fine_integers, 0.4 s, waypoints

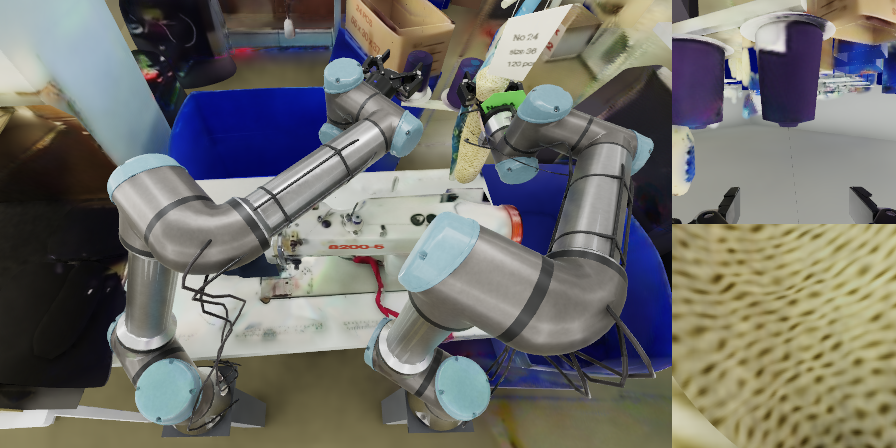R 689 -415 903, 100 0 1, 0 100 -1, 88. L 725 -218 919, 81 -58 9, 58 81 -1, 87. Camera -82 -25 1459, 52 -2 -86, -1 -100 2
68925,-41546,90316,-103,15606,-54,8760,72511,-21768,91889,4558,14338,-5055,8747

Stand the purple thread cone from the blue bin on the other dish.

done
